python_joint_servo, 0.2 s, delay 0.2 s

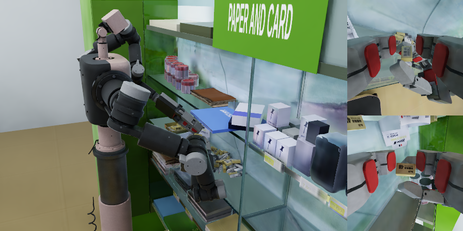R joints 155 -71 -71 50 -90 -88 -155, 432 -32 89, 43 89 13, -89 41 18, 40. L joints 152 -110 32 102 -35 -49 14, 445 -28 130, 63 -56 -54, -20 -79 58, 46. Camera -225 -1331 744, 35 87 -34, 93 -38 0
right.servo_j([2.699, -1.231, -1.240, 0.880, -1.568, -1.544, -2.712])
right.gripper.move(0.040)
left.servo_j([2.661, -1.911, 0.559, 1.772, -0.605, -0.850, 0.239])
left.gripper.move(0.046)

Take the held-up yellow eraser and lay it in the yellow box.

right.gripper.move(0.039)
left.servo_j([2.675, -1.940, 0.582, 1.741, -0.594, -0.832, 0.233])
left.gripper.move(0.047)
